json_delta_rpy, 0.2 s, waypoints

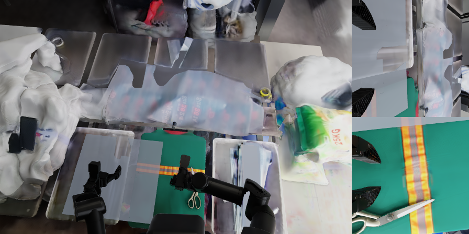R 365 -29 46, 11 4 -99, -23 -97 -6, 46. L 470 342 127, 77 -20 -60, -22 -97 3, 105. Camera 39 8 1425, 48 -2 -88, -3 -100 1

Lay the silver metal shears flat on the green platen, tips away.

{"right": {"position": {"x": 35.5, "y": 86.2, "z": 2.0}, "rotation": {"roll": 0.4, "pitch": -2.5, "yaw": 1.6}}}
